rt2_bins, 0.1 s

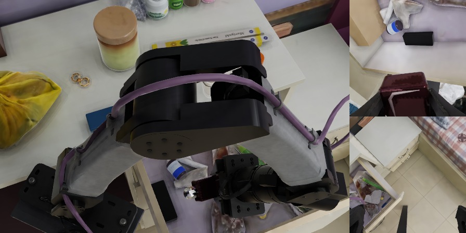R 283 -275 315, 48 0 -88, -1 -100 -1, 90. L 138 21 -1, 8 48 -87, -82 -47 -34, 40. Camera -116 5 716, 44 18 -88, 40 -92 1

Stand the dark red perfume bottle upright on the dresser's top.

0 128 128 128 128 128 128 0 131 130 133 137 130 121 158
